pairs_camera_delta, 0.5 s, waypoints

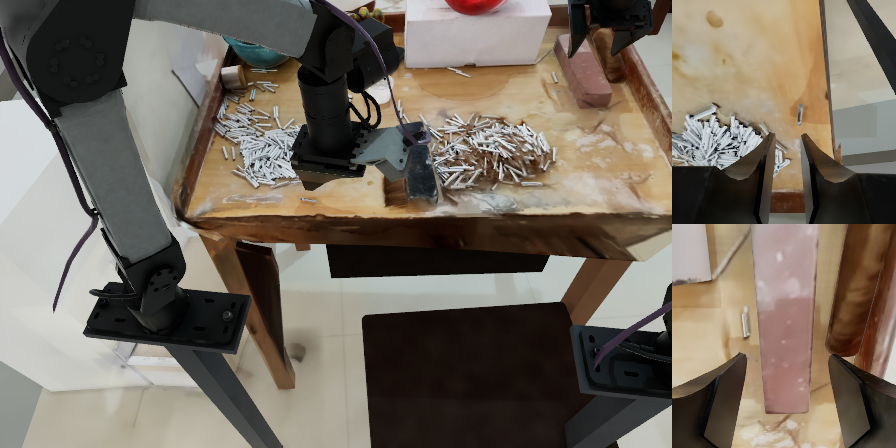R 447 -308 823, 9 18 98, 100 0 -9, 67. L -31 -68 713, 10 60 79, -29 78 -55, 21. Camera 559, -8 -61 -79

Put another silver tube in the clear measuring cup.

R: rotation rx=+0.0 ry=+0.1 rz=+0.1 grip=+1 | L: position x=-9 y=+11 z=-1 rotation rx=-1.6 ry=-0.5 rz=+2.3 grip=+2
